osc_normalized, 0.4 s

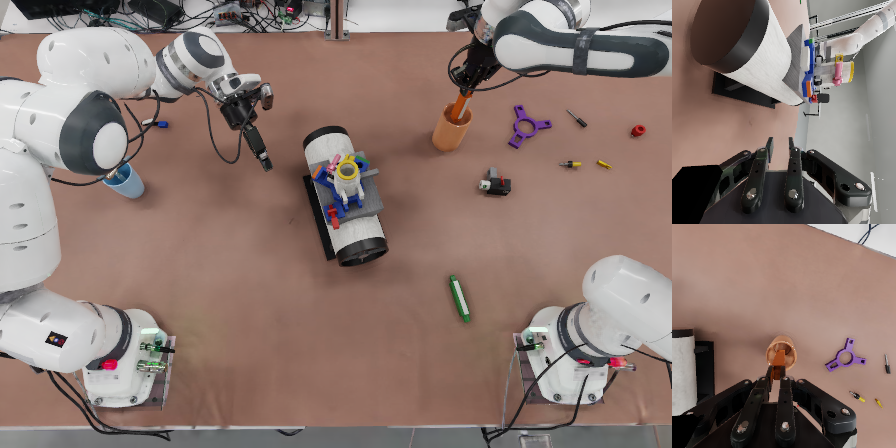R 573 -315 226, -1 1 -100, 36 -93 -1, 13. L 403 187 158, -79 -47 -39, -34 -20 92, 25. Camera -87 14 1038, 35 0 -94, -1 -100 0

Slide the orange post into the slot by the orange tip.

[-0.006, 0.000, 0.219, 0.008, -0.012, 0.001, 1.00, 0.000, 0.000, 0.000, 0.000, 0.000, 0.000, 0.41]
